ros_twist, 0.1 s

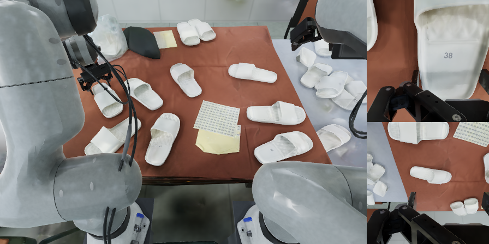R 352 -287 399, 49 1 -87, 0 100 1, 87. L 580 454 8, 0 0 -100, -63 77 0, 84. Camera -111 12 710, 58 4 -81, 4 -100 -2

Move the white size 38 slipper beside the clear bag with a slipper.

right_twist: {linear: {x: 0.000, y: 0.000, z: 0.000}, angular: {x: 0.00, y: 0.00, z: 0.00}}
right_gripper: {position: 0.087}
left_twist: {linear: {x: 0.000, y: -0.004, z: 0.010}, angular: {x: 0.00, y: 0.00, z: 0.00}}
left_gripper: {position: 0.044}
